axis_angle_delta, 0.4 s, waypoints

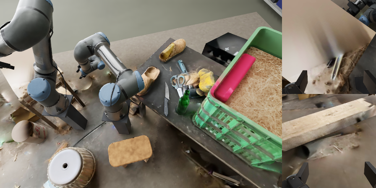R 468 338 99, -50 66 -57, 80 60 0, 87. L 149 492 608, 40 -12 -91, -8 -99 10, 87. Camera -388 -448 1364, 48 10 -87, 11 -99 -5

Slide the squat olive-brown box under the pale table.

right position: 0.1 0.1 0.2; rotation: 0.71 -0.70 0.00 0.2
left position: -7.9 8.3 -11.0; rotation: -0.48 0.75 -0.45 3.3
